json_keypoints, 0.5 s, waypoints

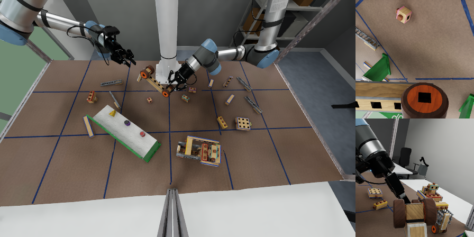R 274 -220 344, 65 71 -27, 76 -60 24, 41. L 411 3 276, 36 -69 -63, 50 71 -50, 31. Camera 857 1 809, -41 7 -91, 6 100 5
{"right": {"points": [196.3, -305.9, 376.2, 250.6, -201.8, 336.8, 297.3, -238.5, 351.6]}, "left": {"points": [368.6, 86.0, 351.1, 424.0, 20.8, 263.3, 398.8, -15.3, 288.9]}}

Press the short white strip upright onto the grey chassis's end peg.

{"right": {"points": [196.0, -306.0, 376.7, 250.2, -201.8, 337.5, 297.0, -238.6, 352.3]}, "left": {"points": [324.2, 130.6, 294.9, 367.2, 36.1, 233.7, 366.5, 26.4, 251.7]}}
